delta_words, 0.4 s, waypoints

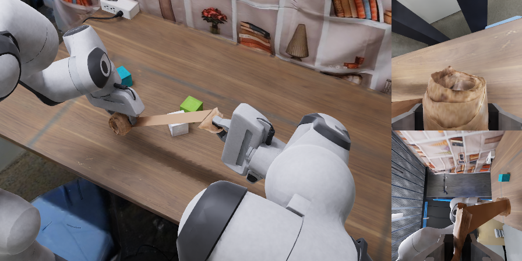R 51 766 604, -81 -9 58, -8 100 5, 8. L -199 963 783, 32 92 -22, -75 39 54, 59. Camera 1110, 0 79 61, 100 0 0

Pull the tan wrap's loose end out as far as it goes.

R right 45 down 19 near 14 ccw 3 close 8 L left 25 down 15 away 9 tipaway 4 ccw 3 tipleft 6 close 6
